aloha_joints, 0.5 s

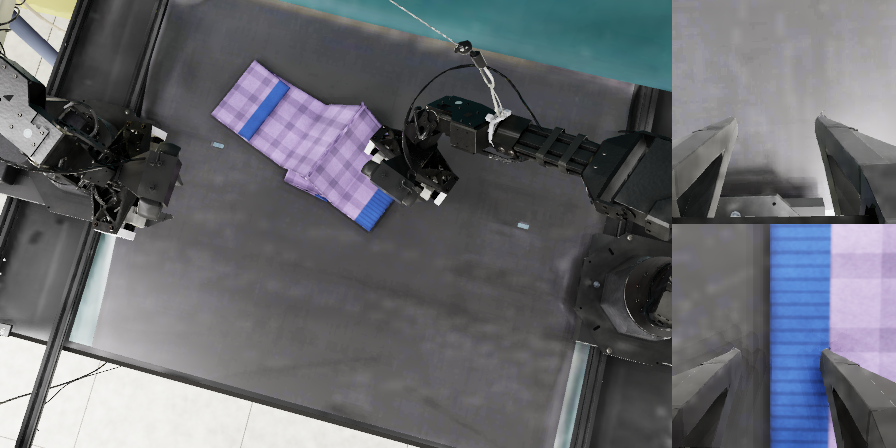R joints -22 29 9 32 57 -108, 80 -41 24, -41 16 -90, 38 92 -2, 41. L joints -24 -47 52 11 63 -26, -50 276 183, 0 -42 -91, -100 2 -1, 43. Camera -161 1 1061, 15 4 -99, 25 -97 0
[-0.424, -0.826, 0.909, 0.191, 1.094, -0.461, 0.70, -0.392, 0.506, 0.162, 0.555, 0.998, -1.892, 0.67]

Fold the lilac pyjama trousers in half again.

[-0.424, -0.826, 0.909, 0.191, 1.094, -0.461, 0.70, -0.384, 0.535, 0.170, 0.567, 0.960, -1.910, 0.60]
